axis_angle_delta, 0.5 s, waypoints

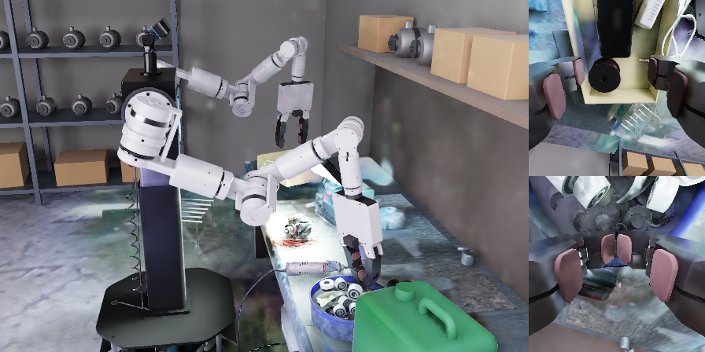R 611 -543 87, 18 -3 -98, -35 93 -9, 17. L 565 422 236, -5 13 -99, -95 -32 0, 102. Camera 134 -1829 914, 13 93 -34, 99 -14 0

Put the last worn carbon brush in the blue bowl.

right position: 0.0 0.0 0.0; rotation: 0.87 -0.11 -0.47 0.1; gripper: 2.3
left rotation: 0.18 -0.76 0.63 0.1
